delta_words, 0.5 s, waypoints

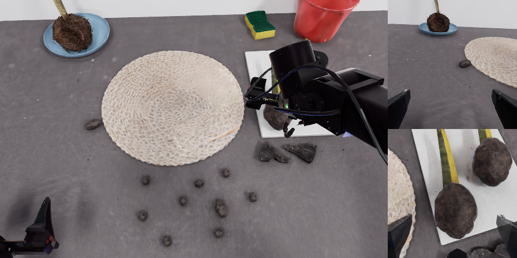R 196 480 374, 15 77 62, 97 2 -25, 92. L -303 489 152, 2 24 97, 100 -6 -1, 92. Camera 602, 0 84 54, 100 0 0

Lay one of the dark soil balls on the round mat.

R right 4 down 16 away 4 tipnear 2 cw 2 tipright 1
